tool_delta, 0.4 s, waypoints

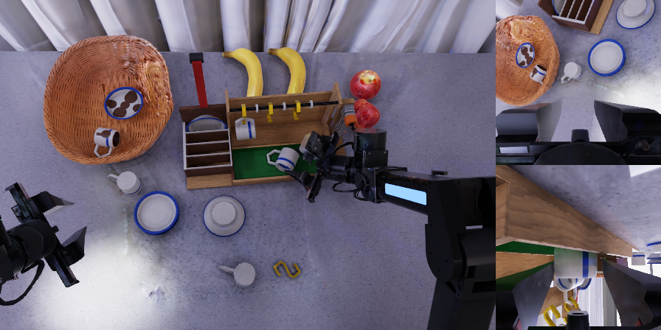R 116 766 342, -78 51 36, -42 -1 -91, 53. L -283 602 163, 15 82 55, 47 43 -77, 43. Camera 804, 1 92 40, 100 -1 0

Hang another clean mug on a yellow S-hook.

R502498501502501501499 L500500500500500500501
